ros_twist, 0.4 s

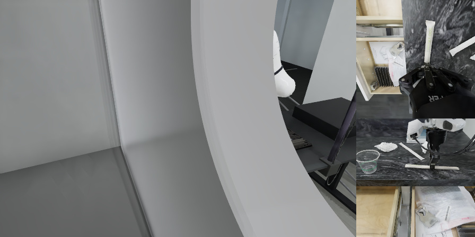R 613 11 19, 0 1 -100, 100 5 0, 5. Camera 842 876 685, -30 -82 -49, -94 35 0

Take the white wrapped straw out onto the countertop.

twist: {linear: {x: 0.001, y: 0.000, z: 0.002}, angular: {x: 0.00, y: 0.00, z: 0.00}}
gripper: {position: 0.000}
